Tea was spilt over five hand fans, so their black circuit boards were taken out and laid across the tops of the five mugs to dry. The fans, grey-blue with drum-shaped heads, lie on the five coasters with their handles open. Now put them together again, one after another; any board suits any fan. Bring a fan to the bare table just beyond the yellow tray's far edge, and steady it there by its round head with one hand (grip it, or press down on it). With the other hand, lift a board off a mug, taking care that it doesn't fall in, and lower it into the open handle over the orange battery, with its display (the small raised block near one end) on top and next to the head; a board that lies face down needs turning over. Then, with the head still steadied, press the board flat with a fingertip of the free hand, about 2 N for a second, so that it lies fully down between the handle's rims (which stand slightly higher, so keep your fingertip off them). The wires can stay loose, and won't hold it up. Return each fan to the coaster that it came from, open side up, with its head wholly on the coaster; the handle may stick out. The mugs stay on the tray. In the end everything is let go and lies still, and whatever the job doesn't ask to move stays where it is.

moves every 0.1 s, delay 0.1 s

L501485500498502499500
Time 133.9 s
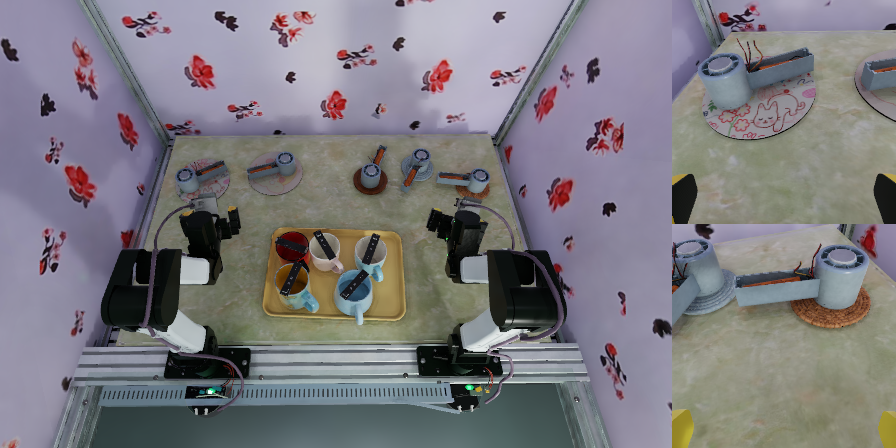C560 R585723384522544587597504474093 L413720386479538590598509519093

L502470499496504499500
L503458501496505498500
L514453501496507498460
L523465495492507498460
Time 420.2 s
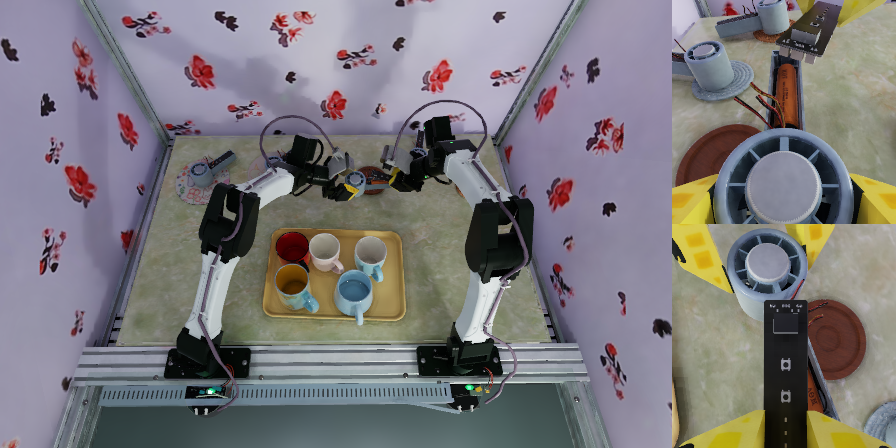C560 R539709403447579529526483595019 L515718409591541509505510401059

R500541486486492493490 L491524481493516501490
R497531486488493493490 L493522484492512500490
R495524485489494493490 L496517488492508500490
R495521484490494493490 L497512491493506499490
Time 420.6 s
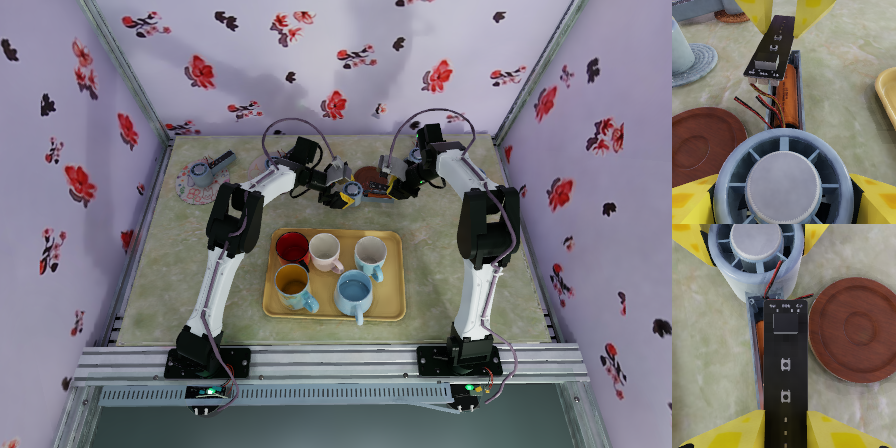C560 R539720404448583520522490597019 L514727405590544495492507401059

R494521482489494493490 L497507493494505498490
R494521481489494494490 L497504494494504498490
R495520481489495494490 L497503495494503497490
R497519480490495494490 L497502495494503497490
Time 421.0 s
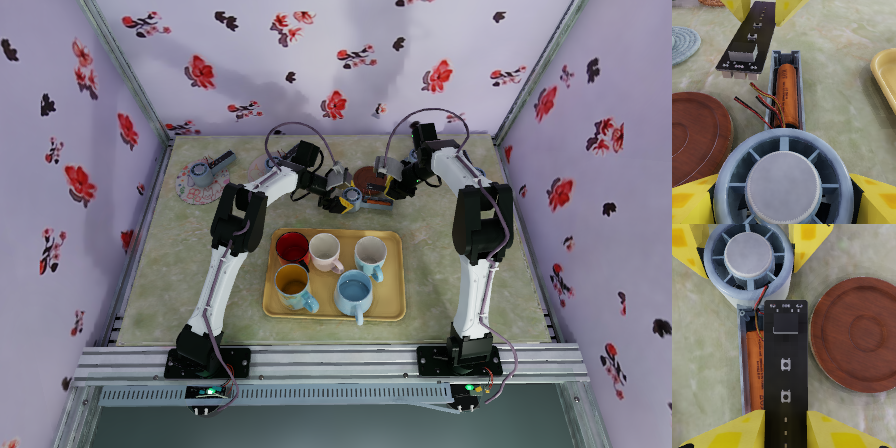C560 R537722405449584517520493598019 L513732404589546492489504401059

R497518481490495494490 L497503495494503497490
R496518481490495494490 L497503495494503498490
R497517481491495494490 L497504495493502498490
R498515480491495494490 L496504495493502499490
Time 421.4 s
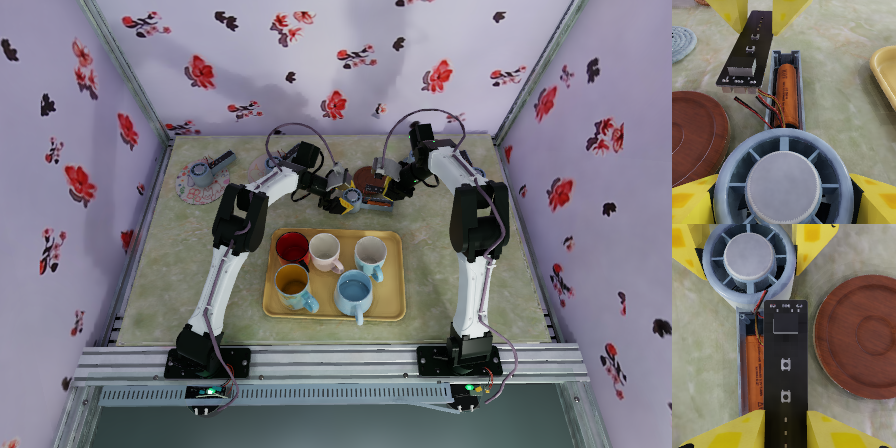C560 R536724406450585514519494598019 L514733404589545490487504401059

R499513479492496494490 L496503494493501499490
R499512480492496495490 L496503494494501499490
R499512480492496495490 L496504494494501500490
R499512480492496495490 L496504494494501500490
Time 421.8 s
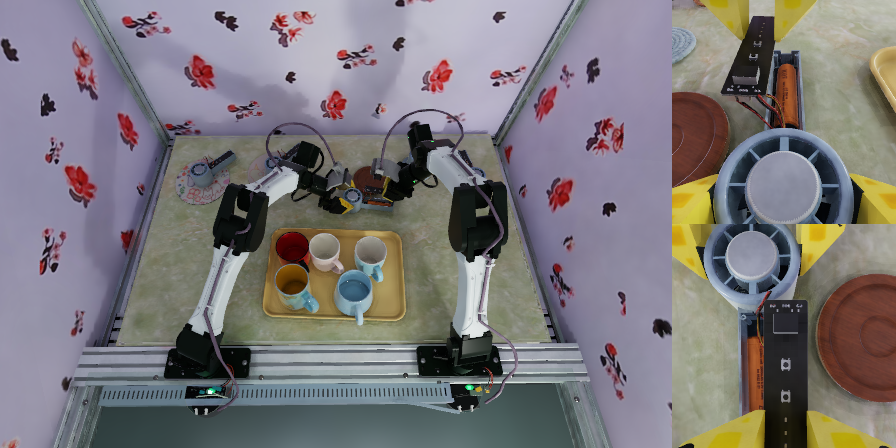C560 R536725405451586513518495598019 L514733405589544490487504401059

R500511482492497496490 L496504494494501500490
R501509486494498497490 L496503496495501500490
R502506490496499498490 L498502497497500500490
R502503495 L499502498
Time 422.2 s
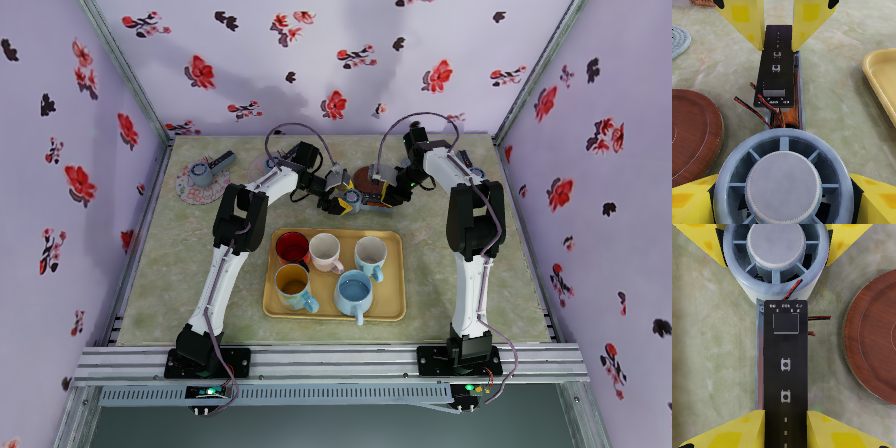C560 R536727401453588507515500599019 L513733404589543488486501401059

R501502497 L499502499
R500502498 L499502499
R500501498 L499502499
L499502499
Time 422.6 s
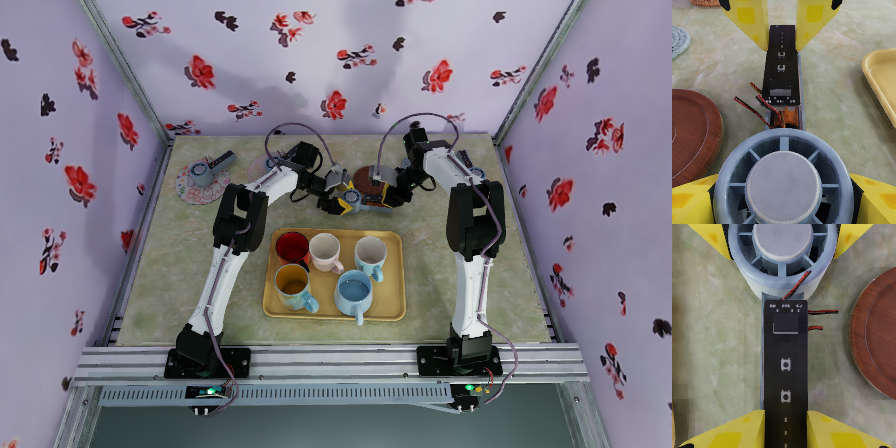C560 R536728401454589506514500599019 L513733404589543487486500401059

R500501498 L499502499
L499502499
L499502499
L500502499
R500498501 L499502499
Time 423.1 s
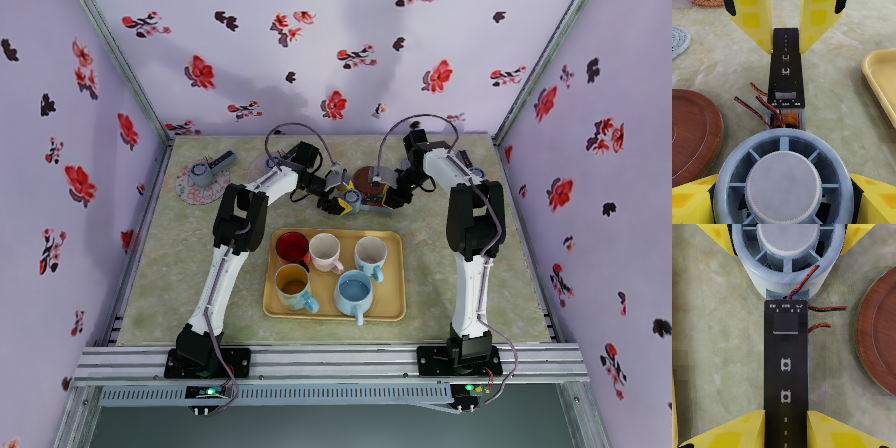C560 R536728400454589505514501599019 L513733404589543487486500401059

R500498501 L500502499
R500498502 L500502499
R500498502 L500502499
R500498502 L500502499
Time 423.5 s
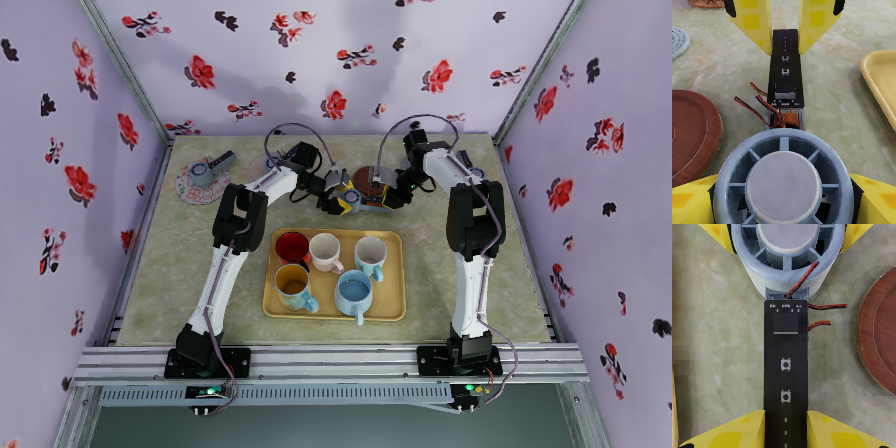C560 R536728400454589505514502599019 L513733403590542487486500401059

R500498502 L500502499
R499498502 L500502499
R499498502 L500502499
R497499501500501497490 L500502499
R494499501500501493490 L500502499
R494499501500501493490 L500502499
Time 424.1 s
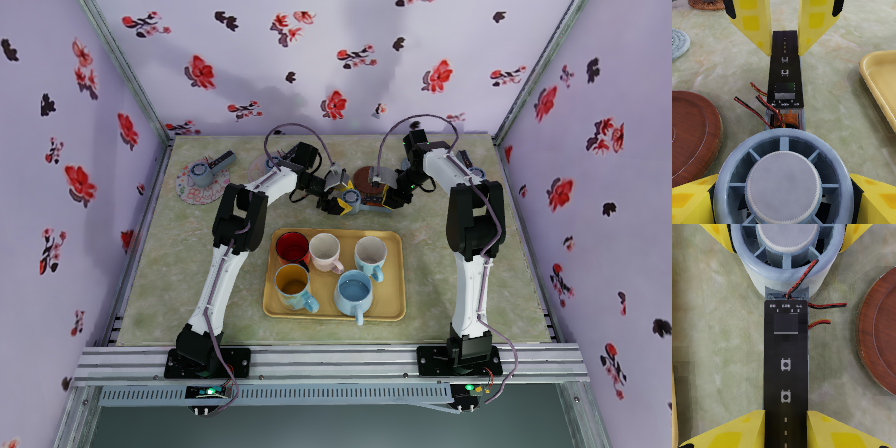C560 R536729400455589505514501599019 L513733403590541487485500401059

R495501502500502495490 L500502499
R499503503500502497490 L500502499
R502503503500503498490 L500502499
R502503503500503498490 L500502499
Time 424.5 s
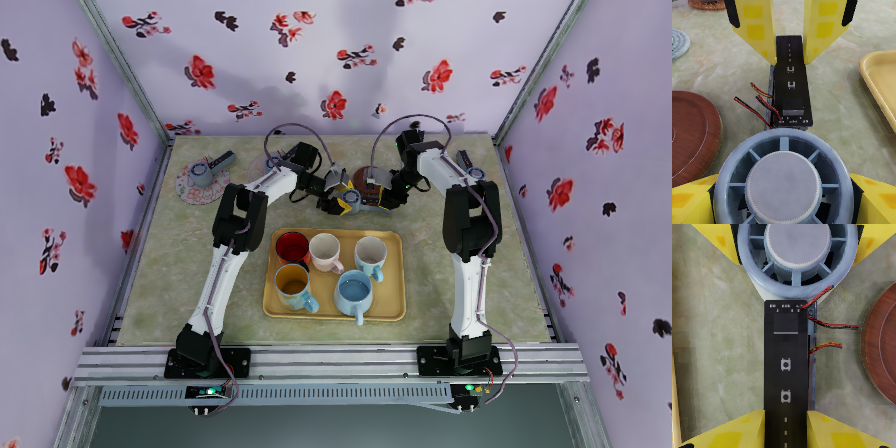C560 R534729399458591505513500599019 L513733403590541487485500401059

R502503503500502498490 L500502499
R501503503 L500502499
R501503503 L500502499
R501503503 L500503499
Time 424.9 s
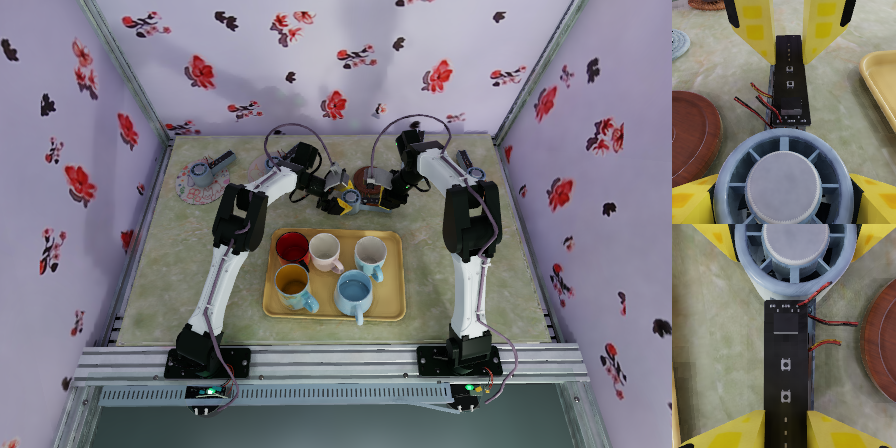C560 R534729399459591506514500599019 L513733403590541487485500401059

R500502503 L500502499
R500502503 L500502499
R499502502 L500502499
R499501502 L500502499
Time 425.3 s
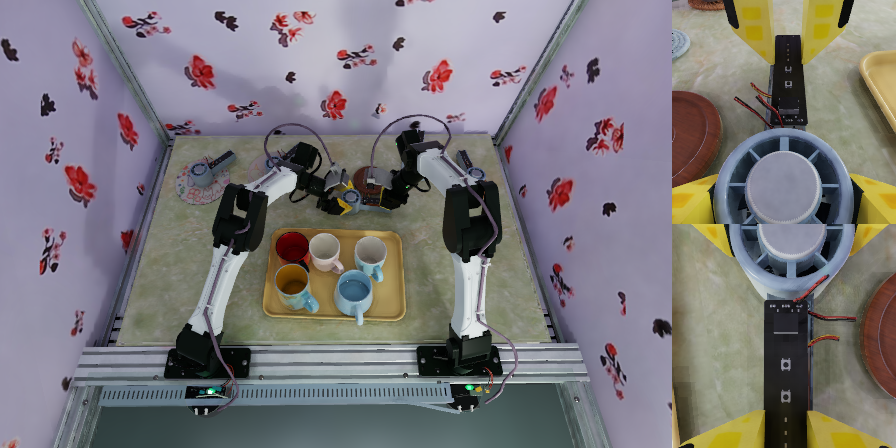C560 R534729400460591506515500599019 L513733403590541487485500401059

R499500502 L500502499
R499499502 L500502499
R499498502 L500502499
R499498501 L500502499
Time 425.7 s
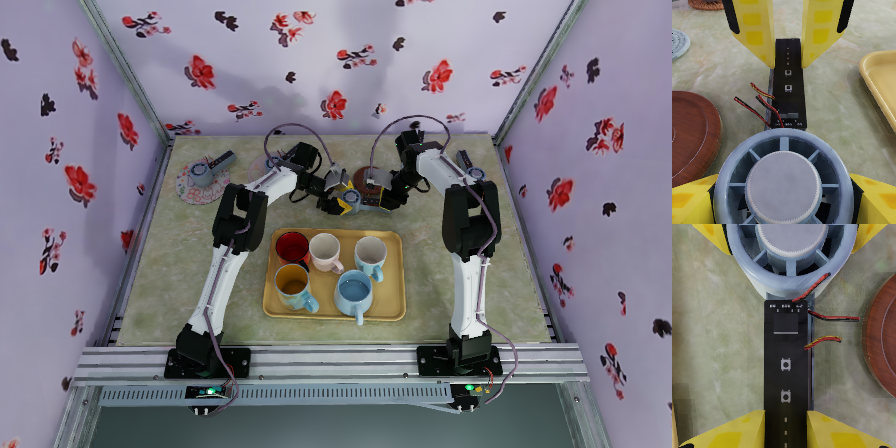C560 R534730400460592505515501599019 L513733403590541487485500401059

L500502499
L500502499
L500502499
R500501500 L500502499
R500502500 L500502499
R501502500 L500502499
R501502499 L500502499
R500502499499500500514 L500502499
R500502499499500500512 L500502499
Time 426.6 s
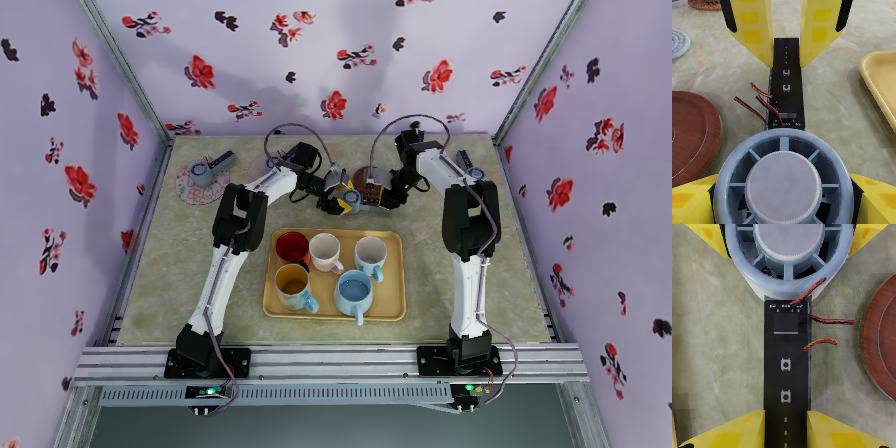C560 R534730400460592506515500599020 L513733403590541487485500401059

R501502499499500500511 L500502499
L500502499
L500502499
L500502499
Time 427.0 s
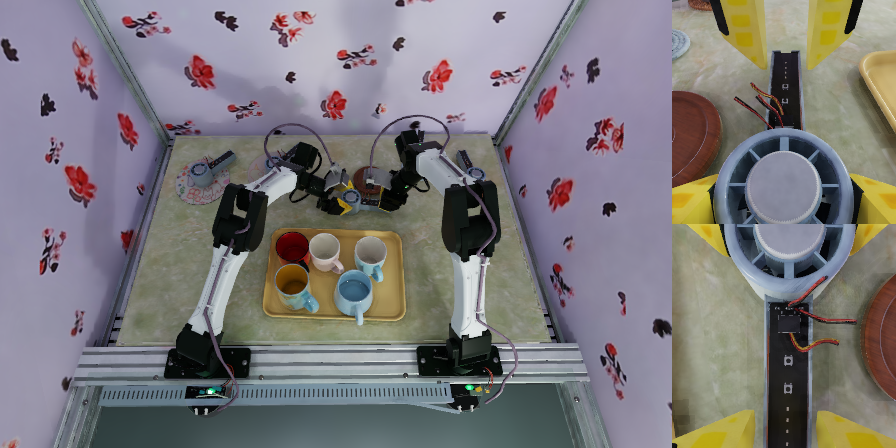C560 R534730400460592505515501599030 L513733403590541487485500401059

R500500500500500500470 L500502499
R500500500500500500470 L500502500
R500500500500500500488 L500502499
L500502499
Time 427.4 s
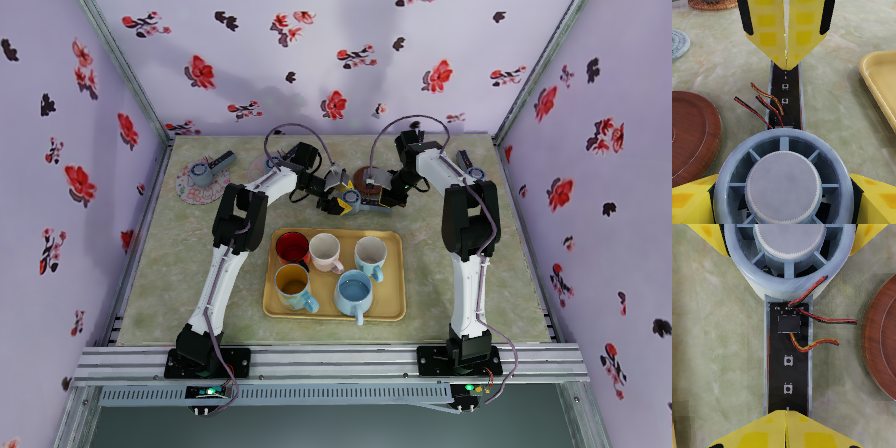C560 R534730400460592505515501599000 L513733403590541487485500401059

R500503500 L500502499
R500505500499500500500 L500502500
R500506499 L500502500
R500506499 L500502500
R500503499499500500500 L500502500
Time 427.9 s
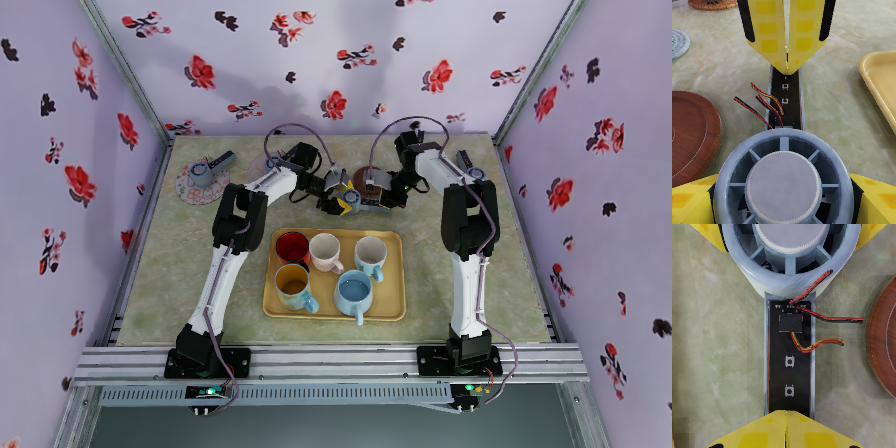C560 R534731400460592504515502599000 L513733403590541487485500401059

R500503499 L500502500
R500504499 L500502500
R500505499498500500500 L499502500
R500506498 L499502501
R501507498 L499502501
R501508497 L500502500
R501509497 L500502500
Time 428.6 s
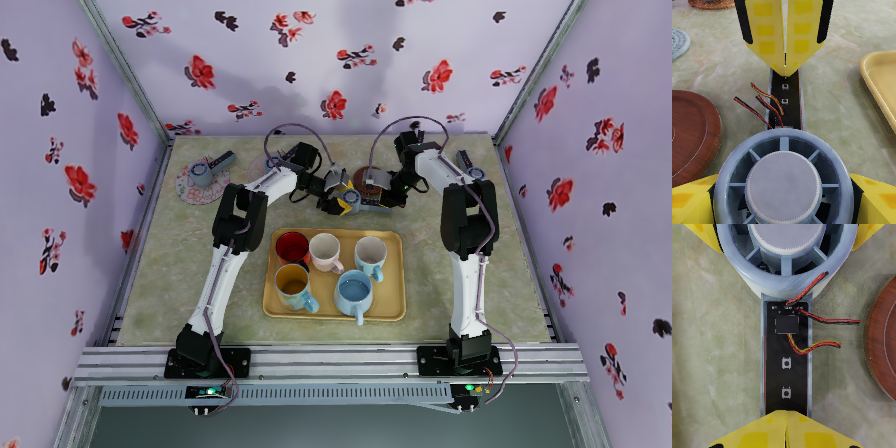C560 R534731400460592505515502599000 L513733403590542487486500401059

R501510496497500500500 L500502500
R501511496496500500500 L499502500
R501511495496500500500 L499502500
R500500500500500500500
R500500500
hold
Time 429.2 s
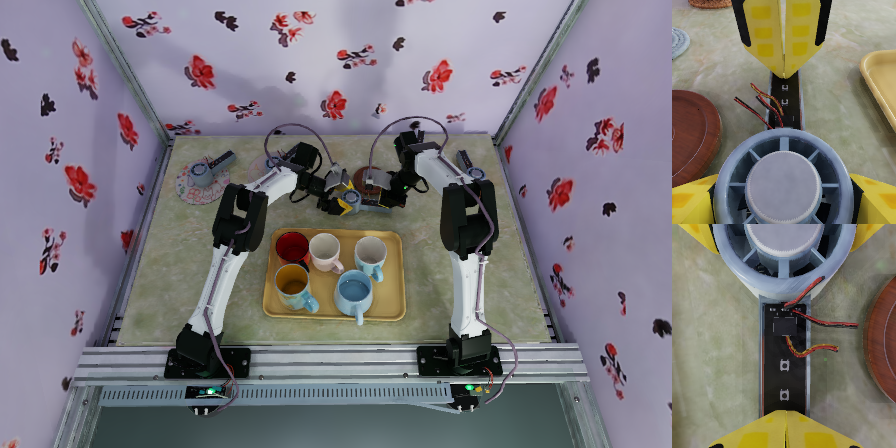C560 R534732400460592504515502599000 L513733403590542487486500401059

hold
hold
hold
hold
hold
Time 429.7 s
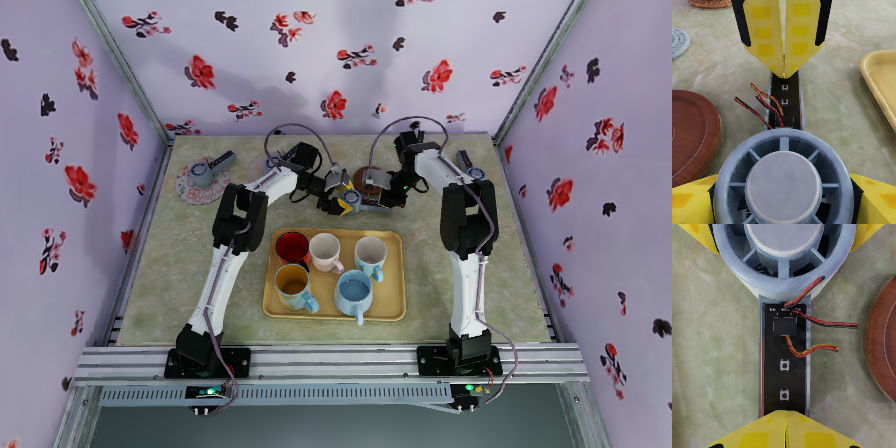C560 R534732400460592504515502599000 L513733403590542487486500401059

hold
hold
hold
hold
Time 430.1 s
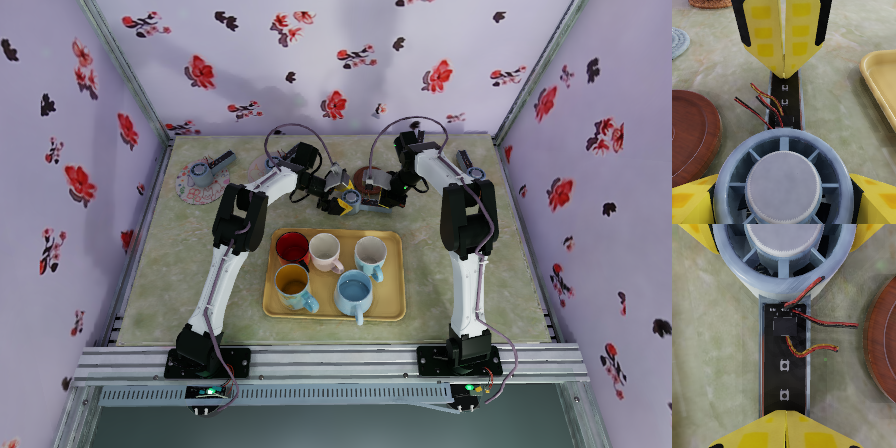C560 R534732400460592504515502599000 L513733403590542487486500401059

R505486498499503500500
R510472498499505501500
R514458498500507501500
R512458498501506501500
R518449498503511502540
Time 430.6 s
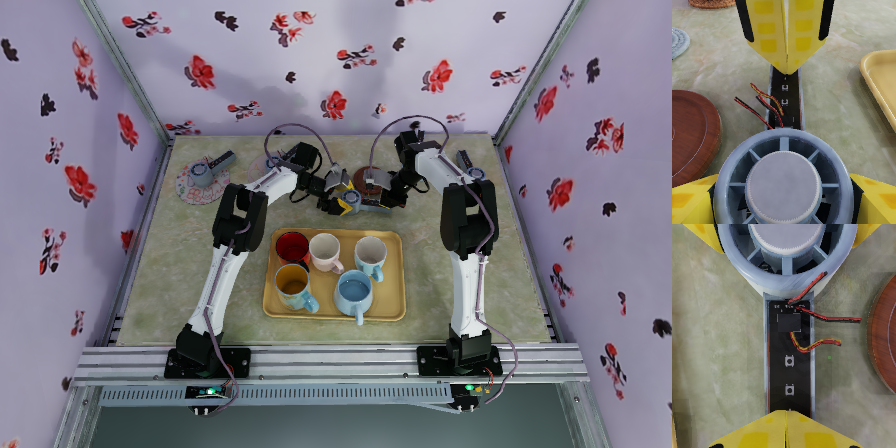C560 R535731400461592503517504598000 L513733403590542487486500401059

R523442497504515503540
R524443496503516503540
R524454491502518503540
R521468486500520503540
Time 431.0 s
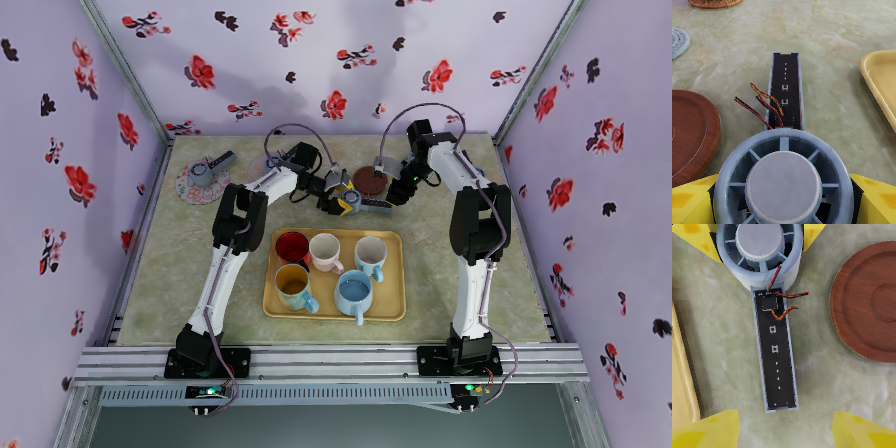C560 R540718401460591511529501596056 L513733403590542487486500401059

R518478484500519503527 L500487500
R516479490502518503511 L500472500500498501490
R515477498506517502500 L500457500501498500490
R513477503507514502500 L500454501
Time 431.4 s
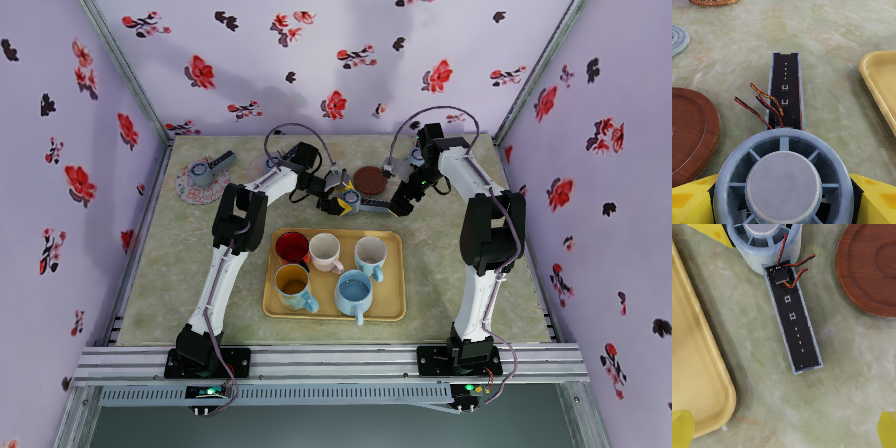C560 R544716394460591512544507590092 L512733403589543487487498401059

R515477502508516502500 L503441504508494495490
R517477501508518502500 L506427507515489491490
R516479501507515501500 L508428511517491489490
R512479506507510500500 L512429521521495487490
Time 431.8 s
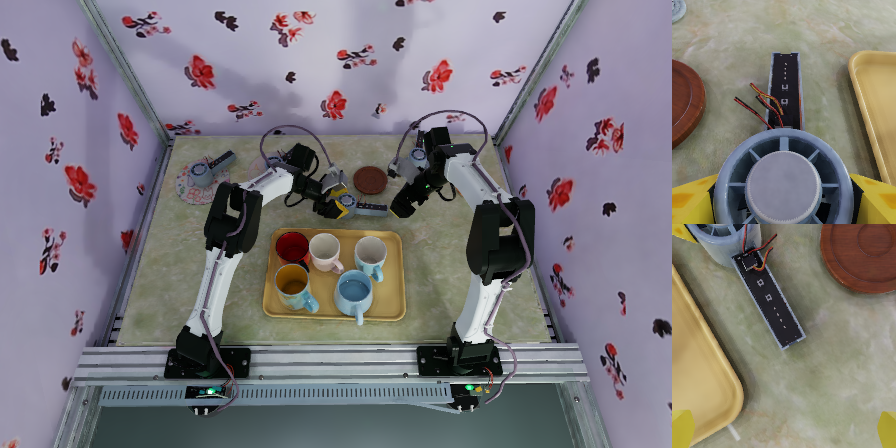C560 R547714391461590518556507583092 L509731399587549492497488401059

R509481508508507500500 L516434523522499486490
R513481503507512501500 L519440523519493488490
R517478499508517501500 L522438526518486489490
R516477499508515501500 L522436524519489489490
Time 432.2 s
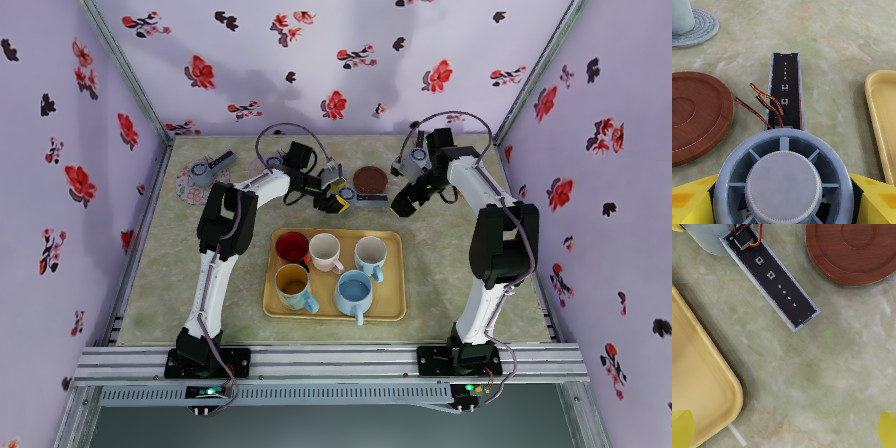C560 R548714391463590522562507578092 L509727402587549502507492401059

R513477504509511500500 L522431522521494488490
R509480508508506500500 L518432520521499487490
R513483504507511500500 L519434525520493488490
R518481499507516501500 L524434530518486488490
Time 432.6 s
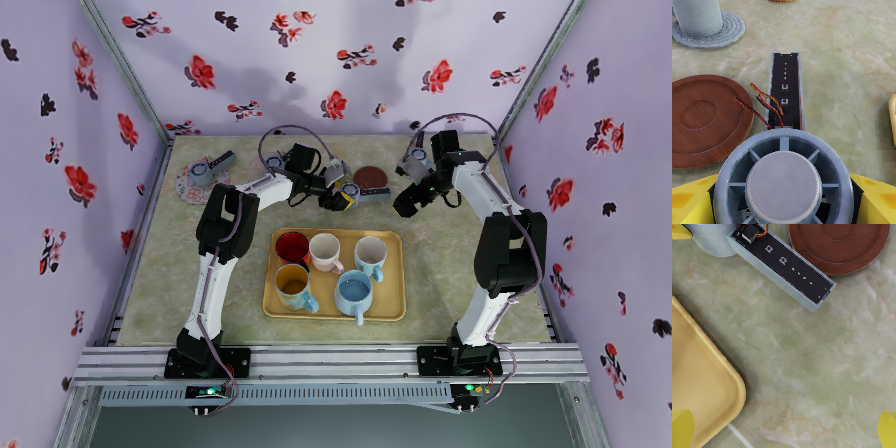C560 R550711390464589527569506572092 L511725405586549512517493402059

R517480499508515500500 L523435527518489489490
R513478504508511500500 L522432521520494488490
R509480509509507500500 L517432518521499488490
R513482505508511500500 L519433525520493488490
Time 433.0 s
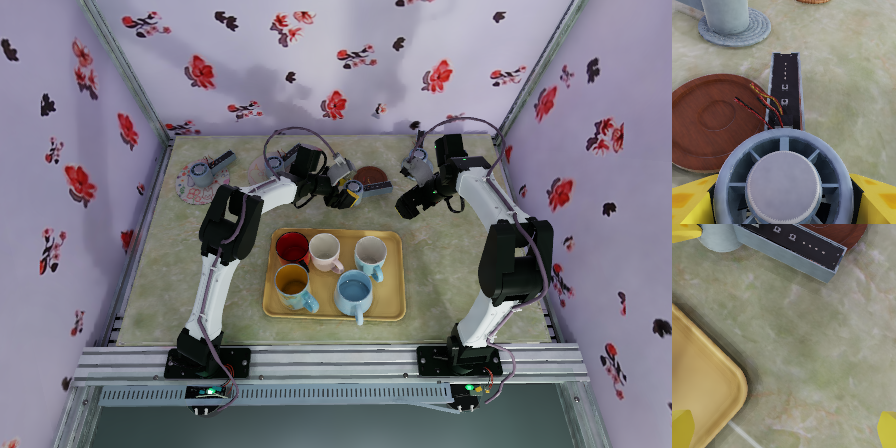C560 R553710388467589531576506565092 L514726408584550521529492405059

R512482503508510500500 L519434523520494488490
R511482503508508500500 L519434520521496488490
R514478503509512500500 L523435523520492488490
R519478501509517500500 L526441530520486488490
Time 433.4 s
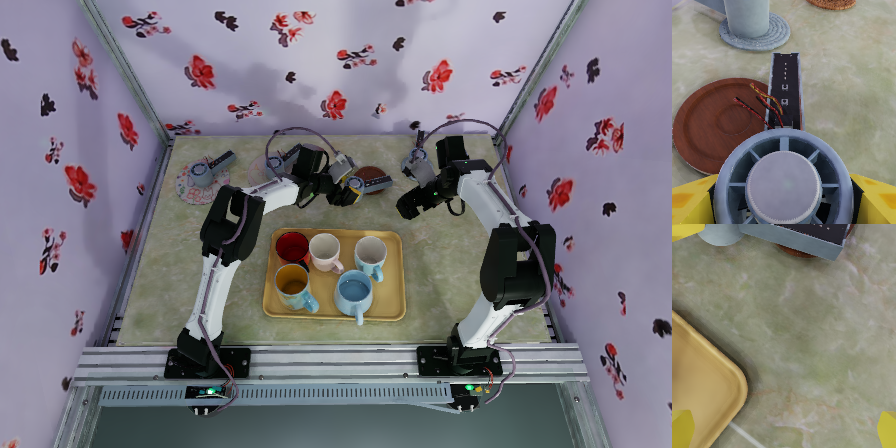C560 R554710387469589533580506560092 L515726411581550529537493408059

R523476497509522500500 L530445536520480488490
R524475498510524500500 L532444540520477487490
R524475499511525500500 L532445543519475487490
R523479500511525500500 L530447547518473487490
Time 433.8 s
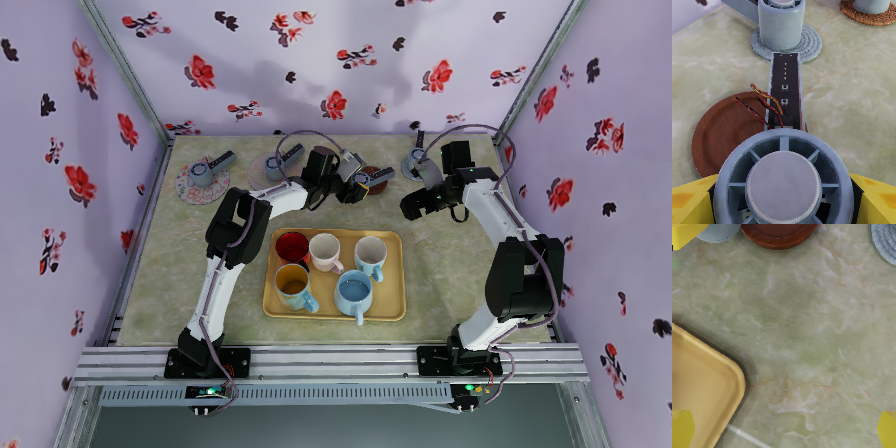C560 R557708384475588539589505546092 L520725415574550545554495416059

R519481503510519499500 L524446542519480487490
R518482504510519499500 L522444541519480487490
R514483507510515499500 L519442535519486487490
R512487506509514499500 L520447532518489488490
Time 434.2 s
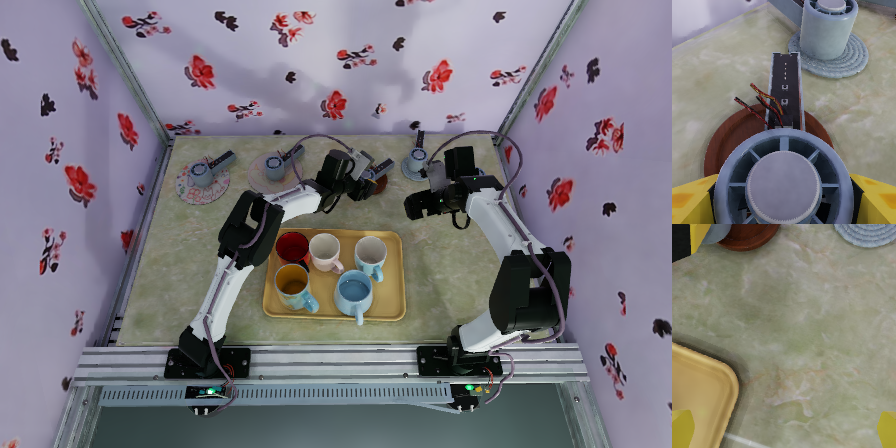C560 R561707382482588545595504530092 L523727422562551560571497430059

R509489507509511499500 L519453525516492490490
R508491507510510499500 L519458522515494491490
R506490507510509499500 L520460520514496492490
R505487507510508499500 L519461518513497492490
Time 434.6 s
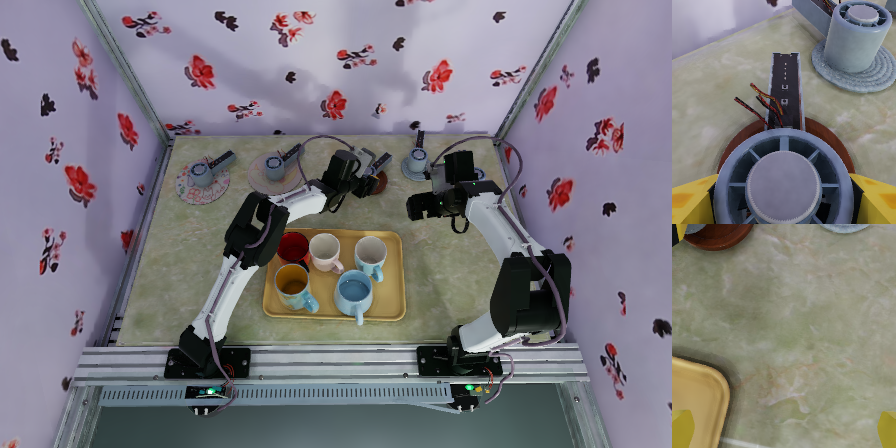C560 R563709381487588546598503521092 L524728425555550566577498437059

R504485509510507499500 L519460518513497492490
R504485508510506499500 L519460517513498492490
R503486507510506499500 L520460517513498492490
R503486507510505499500 L519462516512498492490
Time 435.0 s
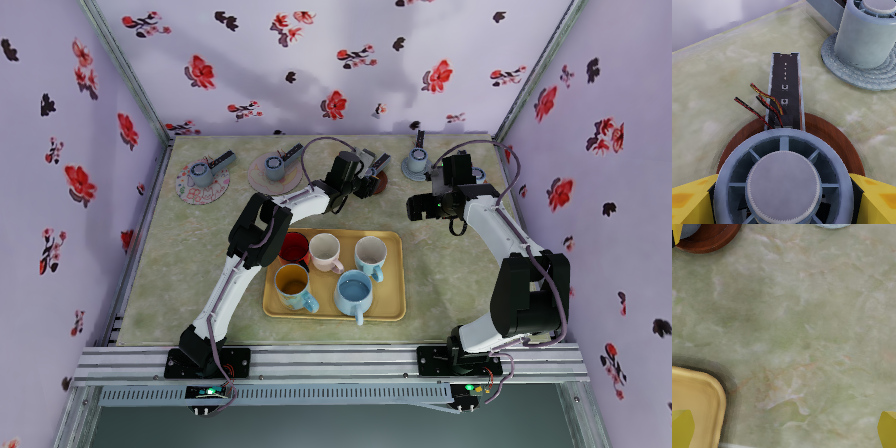C560 R564711381490587548599503516092 L524730426552552568580499440059

R503484507510504499500 L519462515512499492490
R503482508510503499500 L518462514512500492490
R503482508509503499500 L517462513512501492490
R503482507509502499500 L517462513512501492490
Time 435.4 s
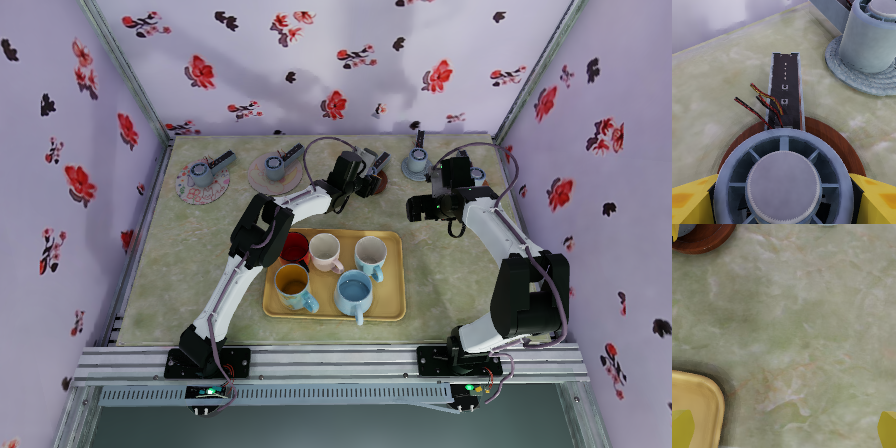C560 R564712381491587548599503513092 L525730427550552569581499442059

R502482507509502499500 L517462512512502492490
R502484506508502499500 L516462511512502492490
R501490504505501499500 L514464510511501493490
R501497502 L511468509510501493490
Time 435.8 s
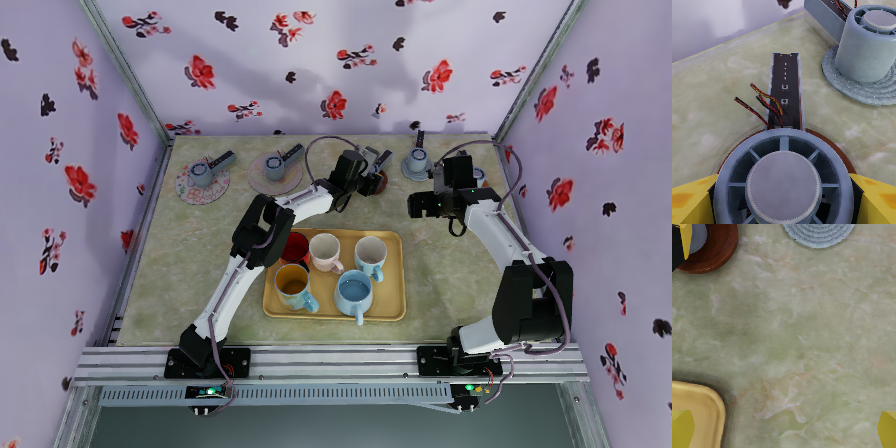C560 R564707383492583555599501512092 L527728428551549570581499441059

L507475508509501494490
R500502500 L503484506506500496490
L501490504504500498490
L500494502
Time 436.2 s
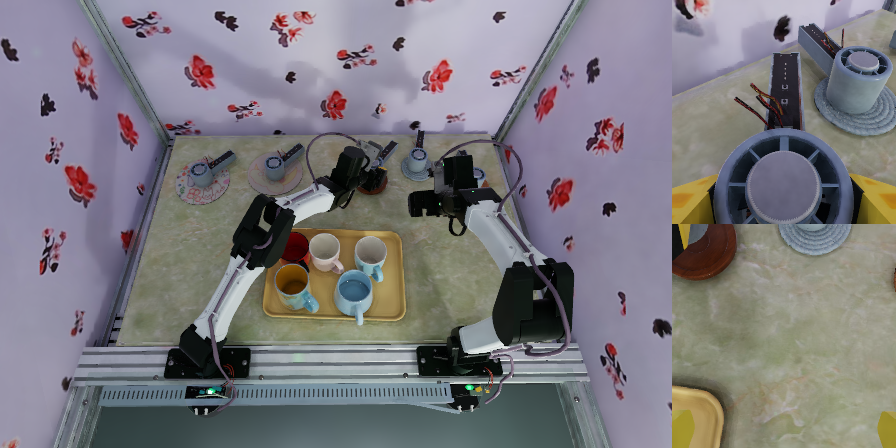C560 R564707383493583556599500512092 L529722430554542573581499441059

L499496502
L499498501
hold
hold
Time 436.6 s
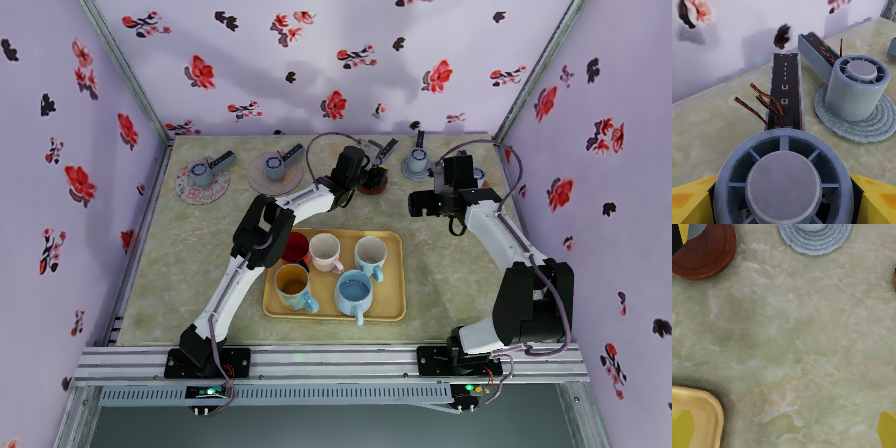C560 R564707383493583556599500512092 L529721430554541573581499441059

hold
L499503500
L498506500
L499508500499500501490
L498511500
L498515499498500502490
L498516499497500502490
